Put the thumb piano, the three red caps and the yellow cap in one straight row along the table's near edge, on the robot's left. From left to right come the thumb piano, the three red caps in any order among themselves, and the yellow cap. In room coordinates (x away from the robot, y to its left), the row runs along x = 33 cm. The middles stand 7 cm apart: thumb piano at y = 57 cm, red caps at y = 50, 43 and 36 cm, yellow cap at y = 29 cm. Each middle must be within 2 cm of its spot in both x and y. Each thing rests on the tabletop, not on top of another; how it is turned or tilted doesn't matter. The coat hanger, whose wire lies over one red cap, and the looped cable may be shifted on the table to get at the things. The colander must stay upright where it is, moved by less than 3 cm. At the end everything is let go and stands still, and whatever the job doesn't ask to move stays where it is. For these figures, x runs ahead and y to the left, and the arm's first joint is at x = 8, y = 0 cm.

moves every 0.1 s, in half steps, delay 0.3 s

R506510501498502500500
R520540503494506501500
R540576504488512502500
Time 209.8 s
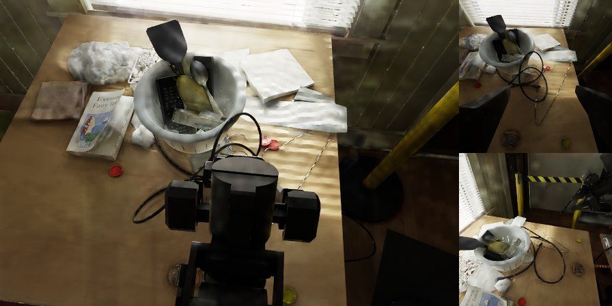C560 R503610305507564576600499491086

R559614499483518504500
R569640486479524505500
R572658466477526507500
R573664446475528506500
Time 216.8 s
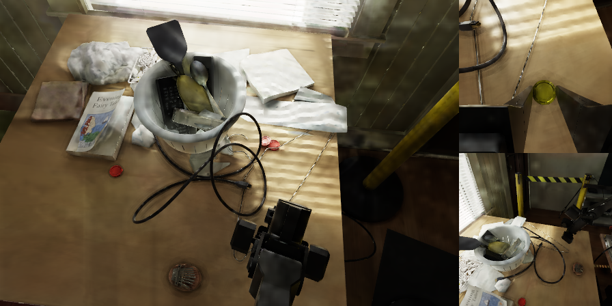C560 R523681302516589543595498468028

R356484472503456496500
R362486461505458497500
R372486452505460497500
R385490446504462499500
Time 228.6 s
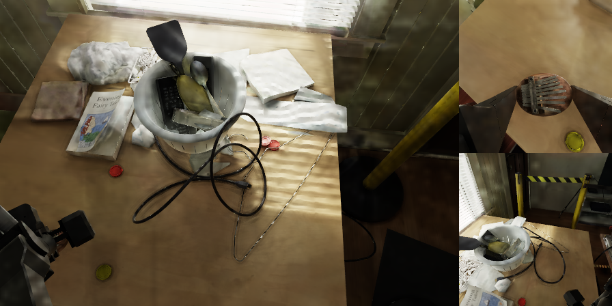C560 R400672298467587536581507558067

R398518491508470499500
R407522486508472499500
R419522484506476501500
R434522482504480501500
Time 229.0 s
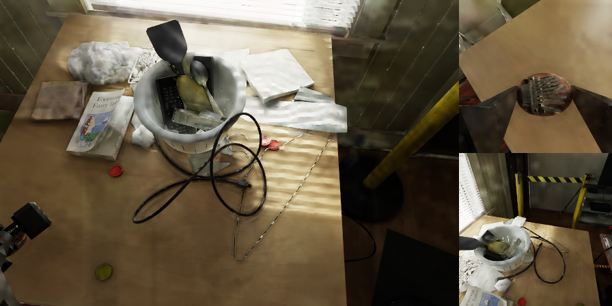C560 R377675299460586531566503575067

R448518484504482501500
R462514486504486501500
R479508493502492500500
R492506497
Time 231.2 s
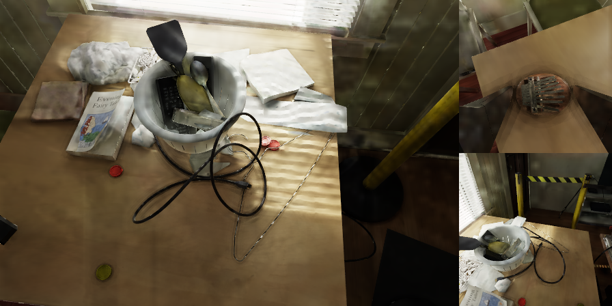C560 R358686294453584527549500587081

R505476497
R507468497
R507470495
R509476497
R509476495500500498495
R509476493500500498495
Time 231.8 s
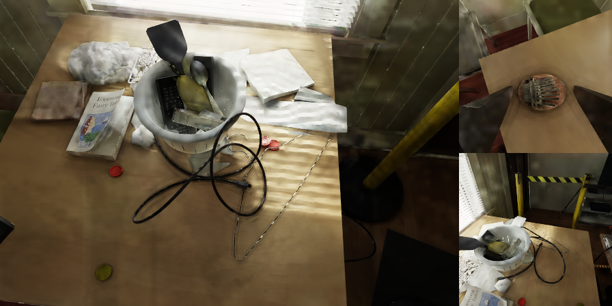C560 R359682293453584527549500587081

R509472495500500500493
R509480495
R505490497
hold
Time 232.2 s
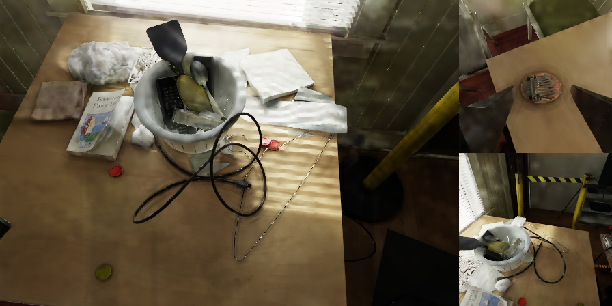C560 R361676293453584527549500587074

hold
hold
hold
hold
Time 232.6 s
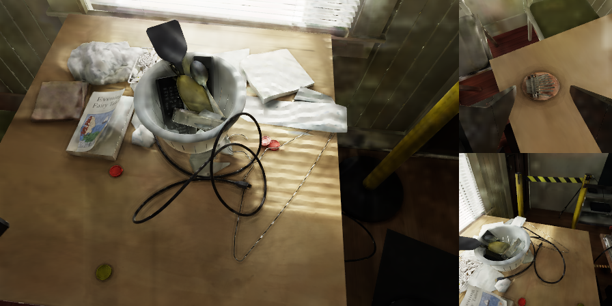C560 R361674292453584527549500587071

hold
R513502520500508500500
R550508574500524500500
R603518639500546500500
R654524685502566500500
R691524694502576500500
R716526680502578500500
R712522649504570503500
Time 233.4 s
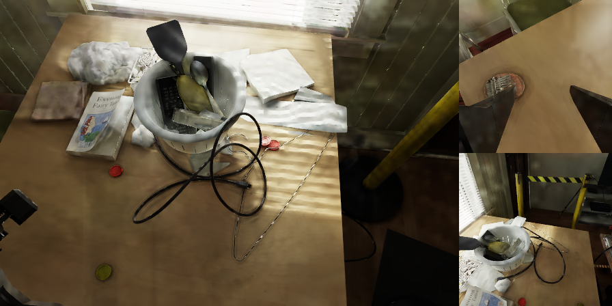C560 R375676311460584536566499575071

R678520606502556502500
R613512557502536500500
R545504521500514500500
R506502501
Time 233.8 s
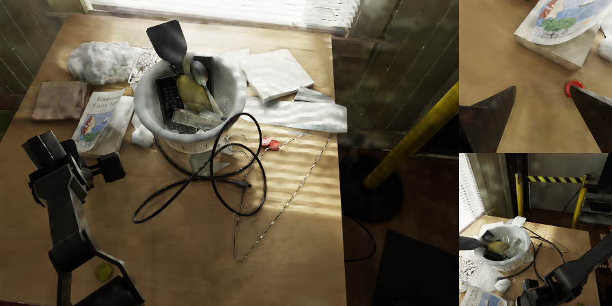C560 R416681344483583553594498533071

hold
hold
hold
hold
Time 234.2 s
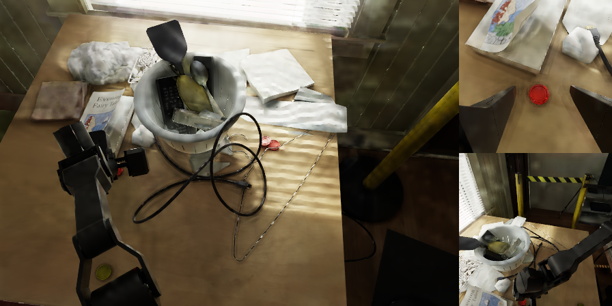C560 R425682349488583555597499523071

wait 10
R498508498500500500495
R496518497500500500495
R496522497500502500490
R497520495500500500490
R497516495500500500490
R498516500500500500491
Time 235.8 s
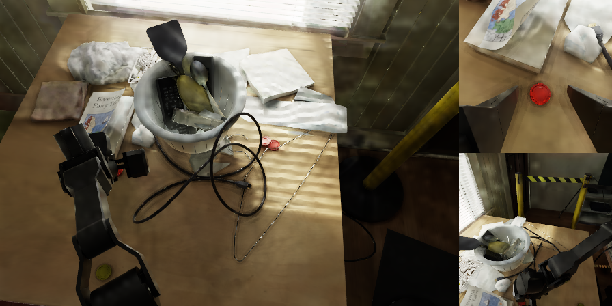C560 R425684349488583555597499523063

R500512500500500500490
R500510500
R500510498
R500506500500500500495
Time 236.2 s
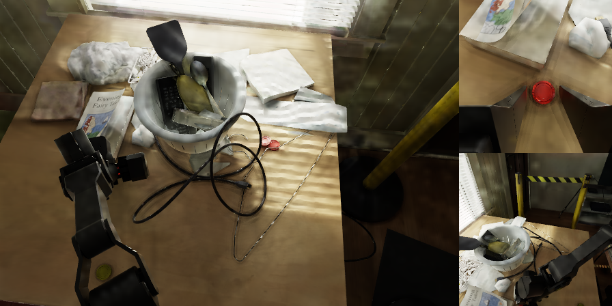C560 R424687348488583555597499523043

R500502500500500500495
R500502498500500500490
R502504498500500500490
R502502498500500500490
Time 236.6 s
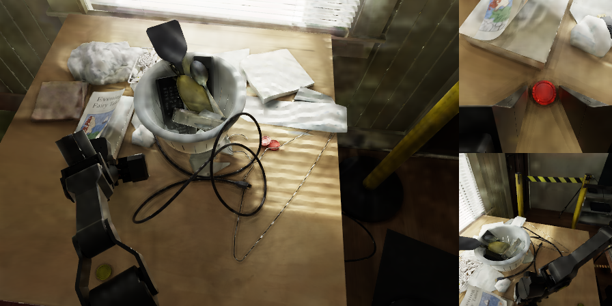C560 R424688348488582555597499523039

R502504498498500498490
R498502500498500500495
R500502500500500500490
R500500500500500500495
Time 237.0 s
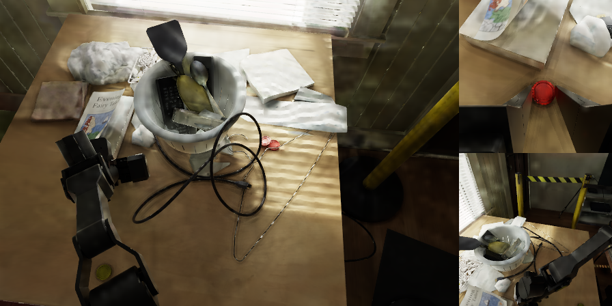C560 R424688348488582555597499523029

R500500500500500500495
R500488500500500500495
R502476500500500500505
R500470500
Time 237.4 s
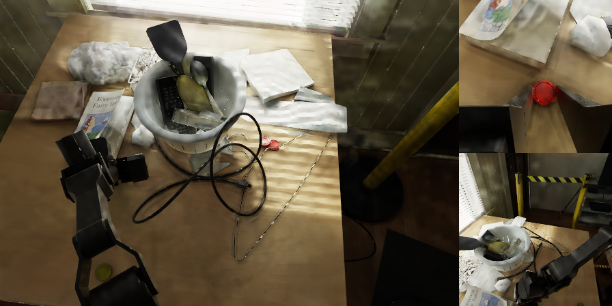C560 R424688348488582555597499523027

R498470502
R498482502
R498494500
R498494502
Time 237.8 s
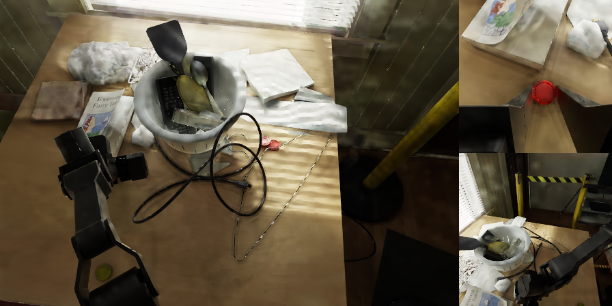C560 R425685348488583555597499523028

R498496502
R498494502
R498494502
hold
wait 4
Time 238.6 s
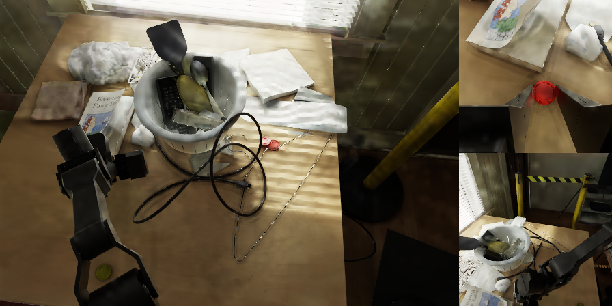C560 R425683348488583555597499523028

R470500481500490500500
R400502426498466500500
R324502352498434498500
R287502290498412500500
R307504263500410500500
R353502280500422502500
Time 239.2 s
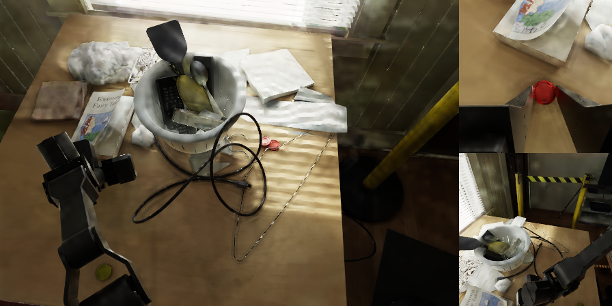C560 R412683339480583552593499537028

R417500352502448500500
R471500439500478500500
R500502490
hold
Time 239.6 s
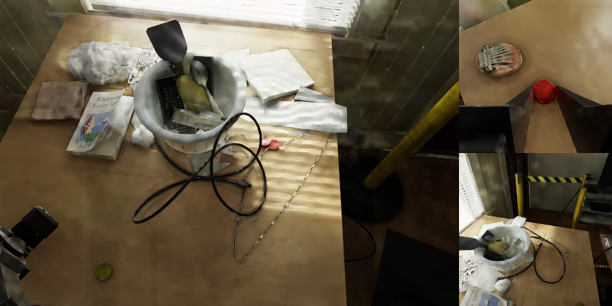C560 R378683296454583532557500582028

hold
hold
hold
hold
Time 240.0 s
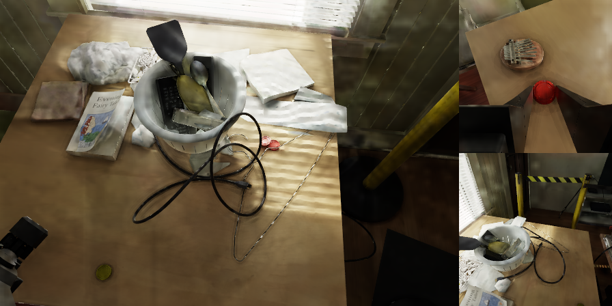C560 R376683292453583530553499585028

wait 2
R500510500
R500514500
R500516502
R500516500
R498514500
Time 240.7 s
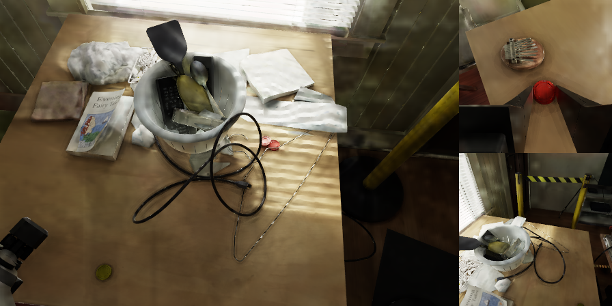C560 R376684292453583530553500585028

R498514498
R500508500
R500504500500500500515
R500502500500500500515
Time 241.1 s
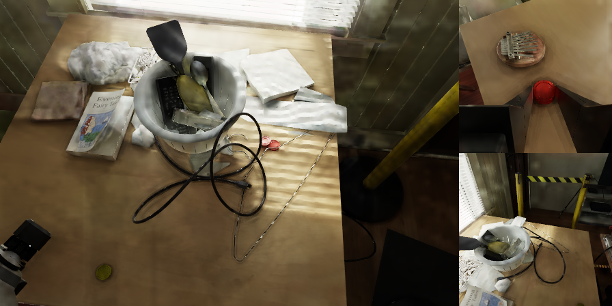C560 R376687292453583530553500585028

R500502500500500500509
hold
hold
hold
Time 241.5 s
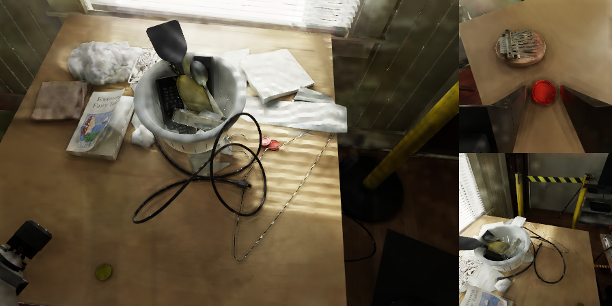C560 R376687292453583530553500585044

hold
R500488500
R500476500
R500468500
R498474500
R500490500
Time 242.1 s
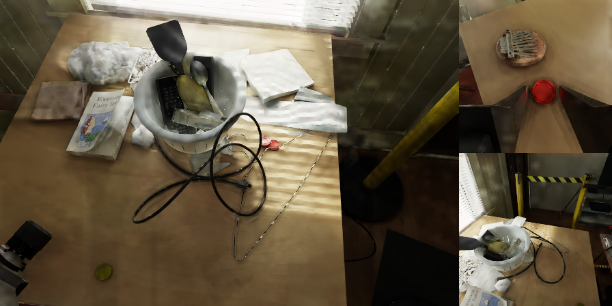C560 R376687292453583530553500585042

hold
hold
hold
hold
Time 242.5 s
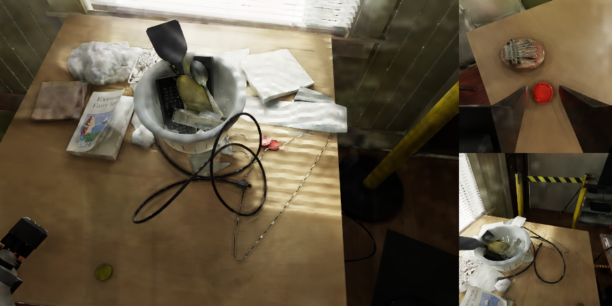C560 R376683292453583530553500585042

R510492514500506500500
R543476551498520498500
R588456598496538497500
R640436634494556497500
R684420647494570497500
R724410641494580497500
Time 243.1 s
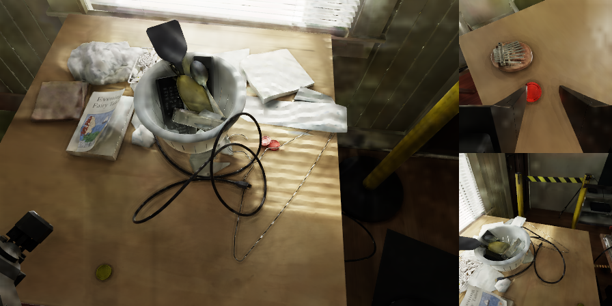C560 R382680298456583533560500580042

R753406619492586497500
R764406584492586497500
R762408547494582497500
R740416516496576497500
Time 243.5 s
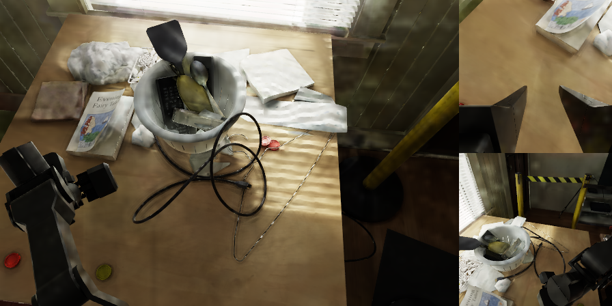C560 R420663326479586547591500541042

R701430492496564499500
R649448480498550500500
R589468483498530500500
R533486493500510500500
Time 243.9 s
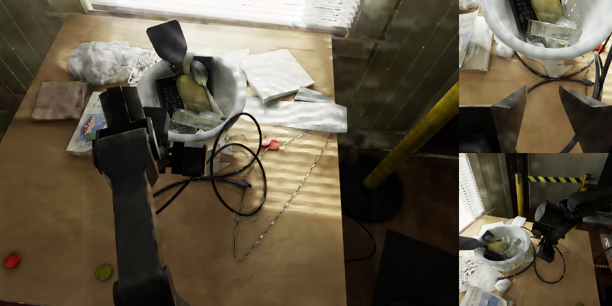C560 R470645335508588548599499486042

R506498499
hold
hold
hold
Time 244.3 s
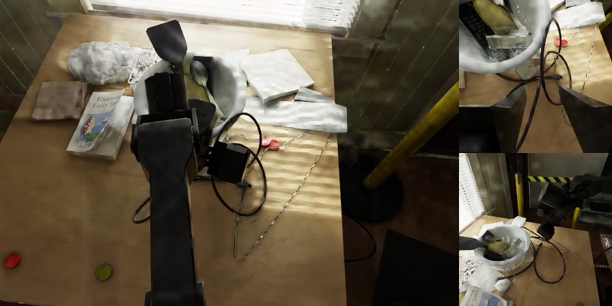C560 R486639333516588545595499468042

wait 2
R503522509
R508570526
R515608535
R514596526
R506544511
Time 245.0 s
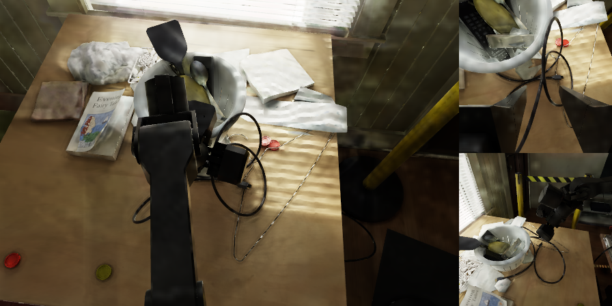C560 R486642334516588545595499468042

R501508504
R500500500
hold
hold
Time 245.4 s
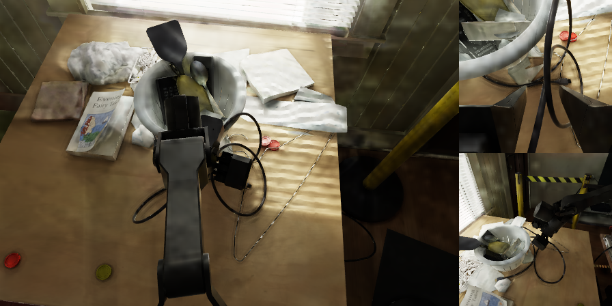C560 R488657338516588545595499468042

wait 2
R500498500500502500495
R500498500500502500495
R500498502500500500490
R500500500500500500490
R500500500500500500490
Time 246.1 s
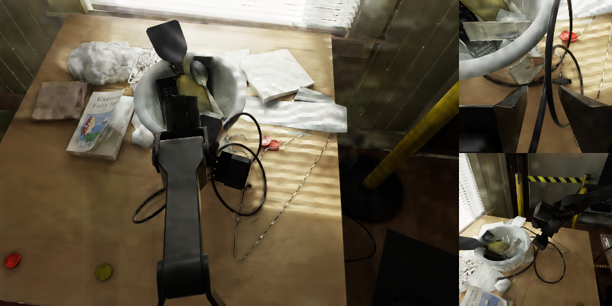C560 R488657338516588545595499468037

R500500500500500500490
R502502500500500500490
R500500500500500500493
R500500500500500500493
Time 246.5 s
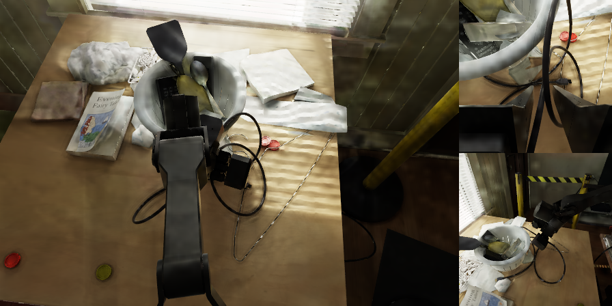C560 R488657338516588545595499468019

R500500500500500500495
R500500500500500500495
R500500500500500500495
R500500500500500500505
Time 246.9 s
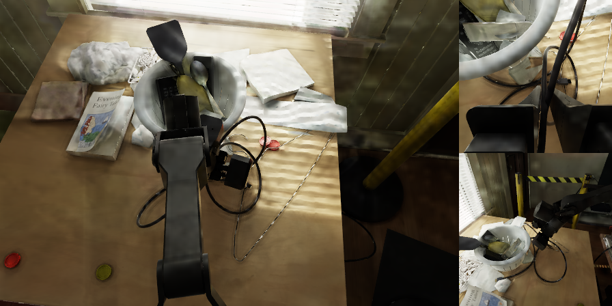C560 R488657338516588545595499468007

hold
hold
hold
R499500494
R499500480
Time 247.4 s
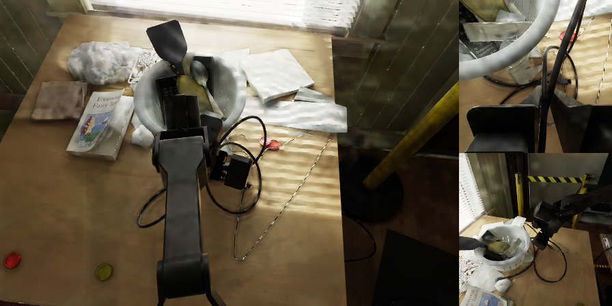C560 R488657338516588545595499468007

R499502455
R498502435
R500510419
R500516407
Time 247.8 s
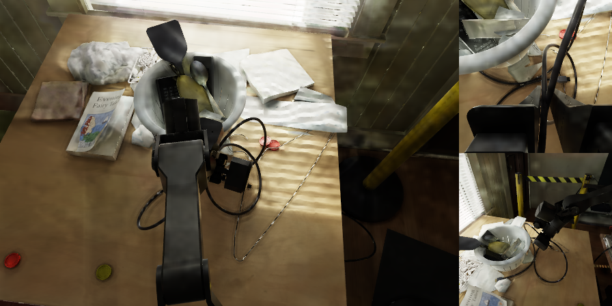C560 R488657335516588545595499468007

R503522401
R505526402
R506528408
R506530420
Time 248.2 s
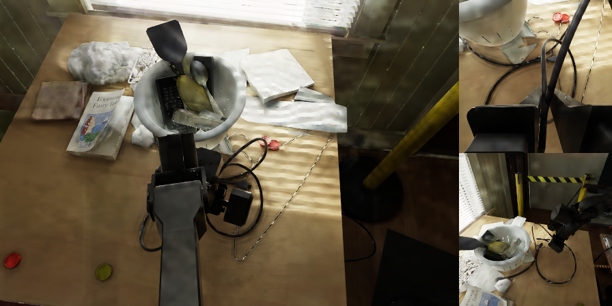C560 R488658319516588545595499468007

R507524436
R504516460
R500508484
hold
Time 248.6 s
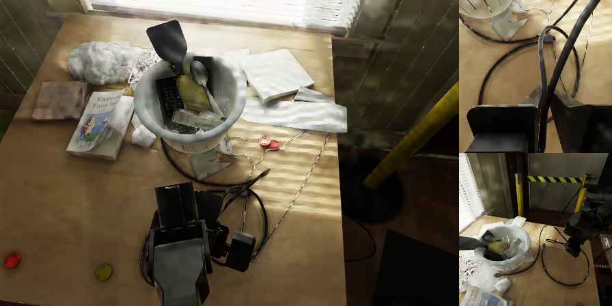C560 R489663301516588545595499468007

hold
hold
hold
R500502500500500500536
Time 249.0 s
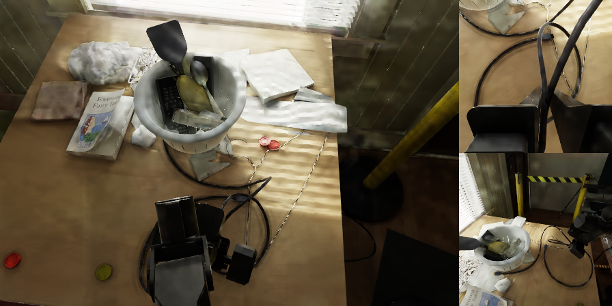C560 R490665298516588545595499468007

R502500500500500500536
R500500500500500500524
hold
hold
hold
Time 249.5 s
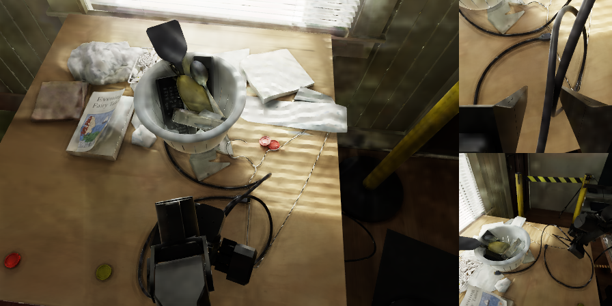C560 R490665298516588545595499468042

hold
hold
hold
hold
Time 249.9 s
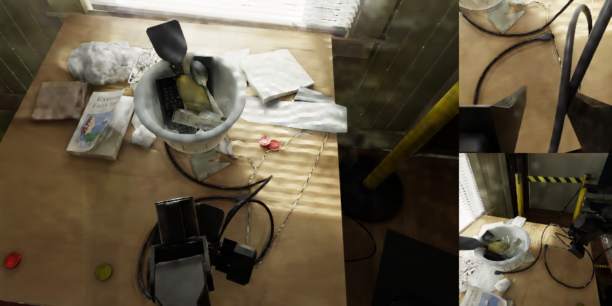C560 R490665298516588545595499468043

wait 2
R501484504
R506446511504494499500
R512400514508488499500
R517368509510486498500
R519362495509486497500
R520378487509488497500
R514420486507492497500
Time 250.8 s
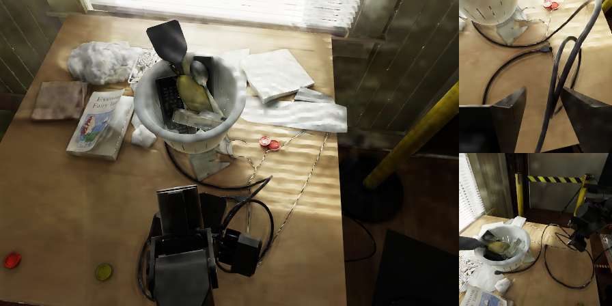C560 R491652300514586549596499473043

R505468493
R501494496
hold
hold
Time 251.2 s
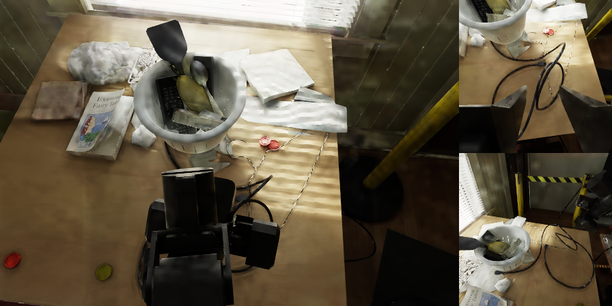C560 R494631298512583554598499479043

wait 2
R501498506
R501500522500494500500
R503502545498490498500
R508508568498488498500
R513514587498484498500
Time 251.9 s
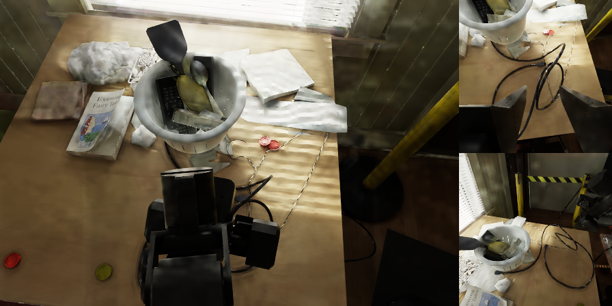C560 R495631299512583554598499480043

R523524603499482496500
R529532616501478496500
R539542621501478496500
R548556624501476496500
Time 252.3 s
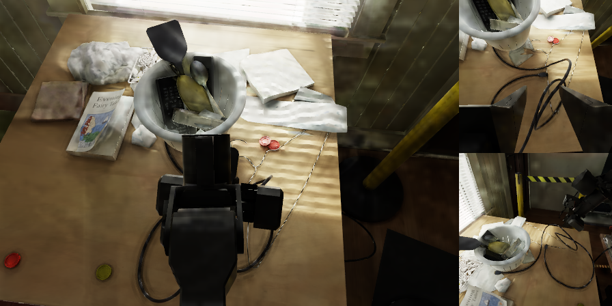C560 R497633313508584554599497489043

R557568620503476494500
R564580611503476494500
R570586601505478495500
R570588589505478493500
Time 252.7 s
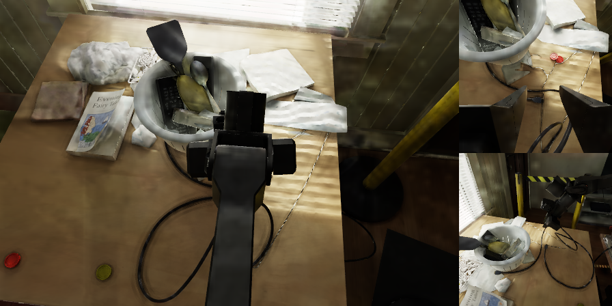C560 R505644337502584555600494504043

R566588573505480493500
R560580558507484495500
R550568544507486497500
R538554530505490497500
